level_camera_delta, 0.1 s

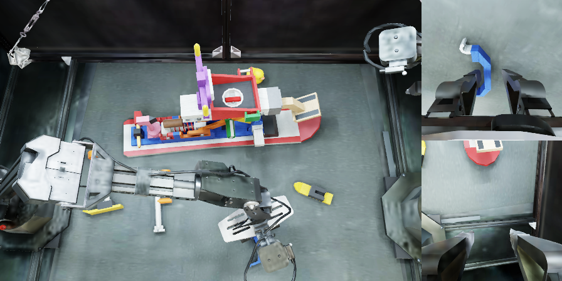R 337 564 323, -9 98 19, 5 -19 98, 39. L 73 820 82, 13 96 -23, 93 -4 37, 30. Camera 849, -4 94 35, 100 4 0

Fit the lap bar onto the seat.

R500500500500500500499 L497511499500500502501
